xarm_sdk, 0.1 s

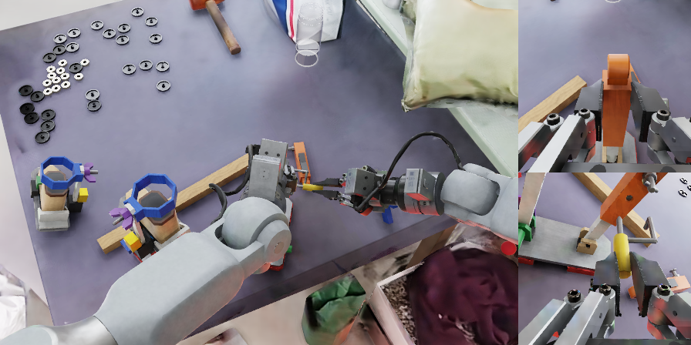R 567 -287 116, 64 60 -47, 76 -54 36, 13. L 629 -227 173, 68 -48 -55, -58 -81 -1, 23. Camera 107 52 1030, 50 -23 -84, -42 -91 0
right.set_servo_cartesian([567.0, -286.9, 116.4, 142.7, -53.8, 86.5])
right.set_gripper_position(115)
left.set_servo_cartesian([628.9, -227.0, 173.1, -179.3, -56.7, -36.0])
left.set_gripper_position(198)

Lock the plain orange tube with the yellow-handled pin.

right.set_servo_cartesian([567.0, -286.7, 116.3, 142.6, -53.7, 86.5])
right.set_gripper_position(0)
left.set_servo_cartesian([627.2, -225.6, 163.1, -179.2, -56.5, -36.2])
left.set_gripper_position(71)
